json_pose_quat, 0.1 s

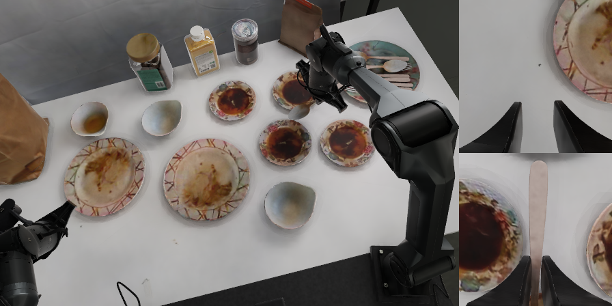R 440 -265 82, 14 -9 -99, -93 -36 -10, 8. L 236 399 170, 39 23 -89, 62 -78 7, 22. Camera -19 -13 838, 44 1 -90, -23 -97 -12
{"right": {"position": [0.440, -0.265, 0.082], "rotation": [0.001, -0.821, 0.565, -0.083], "gripper": 0.008}, "left": {"position": [0.236, 0.399, 0.170], "rotation": [0.043, -0.916, -0.329, -0.226], "gripper": 0.022}}

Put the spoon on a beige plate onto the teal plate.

{"right": {"position": [0.468, -0.351, 0.084], "rotation": [0.006, -0.744, 0.659, -0.105], "gripper": 0.000}, "left": {"position": [0.236, 0.398, 0.170], "gripper": 0.023}}
